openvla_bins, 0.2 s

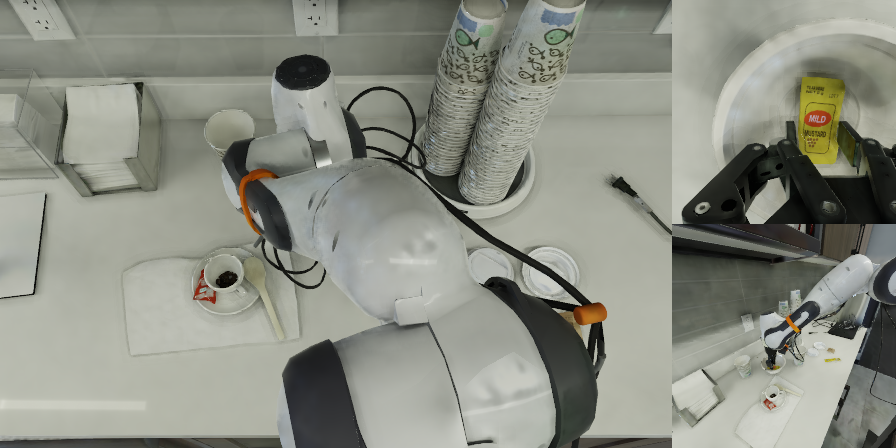R -40 -40 997, 1 44 90, -88 43 -20, 43. Camera 893, -1 -45 -89

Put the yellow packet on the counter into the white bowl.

128 123 118 129 129 128 46
